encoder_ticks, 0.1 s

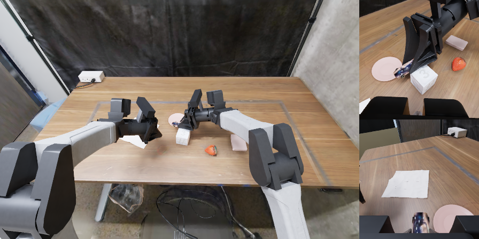R joints 15 143 113 -7 -56 -26, 542 30 63, 22 92 -34, 96 -27 -11, 25. L joints -4 110 74 -10 45 33, 455 117 95, 44 -74 -51, -84 -54 5, 0. Camera 37 18 637, 68 2 -73, 2 -100 -2
2217,3675,3329,1973,1413,1758,25,2008,3298,2888,1931,2563,2426,0

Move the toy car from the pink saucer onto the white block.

2209,3574,3227,2001,1384,1708,15,2008,3298,2888,1931,2563,2426,0
